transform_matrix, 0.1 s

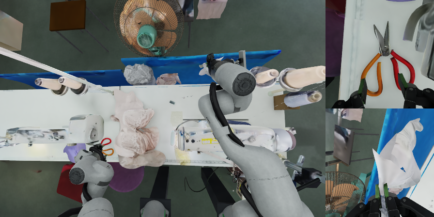R 901 -63 212, 53 9 -84, -77 -38 -52, 9. L 390 596 40, 5 20 -98, 95 28 10, 63. Camera 625 113 912, 6 9 -99, 0 -100 -9
right matrix: 0.363 -0.767 0.529 0.901 -0.922 -0.376 0.088 -0.063 0.131 -0.520 -0.844 0.212; gripper: 0.009
left matrix: -0.296 0.954 0.047 0.390 0.939 0.281 0.197 0.596 0.174 0.102 -0.979 0.040; gripper: 0.063

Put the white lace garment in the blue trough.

right matrix: 0.309 -0.801 0.513 0.900 -0.950 -0.282 0.131 -0.070 0.040 -0.528 -0.848 0.167; gripper: 0.000
left matrix: -0.295 0.954 0.047 0.390 0.939 0.281 0.196 0.596 0.174 0.102 -0.979 0.040
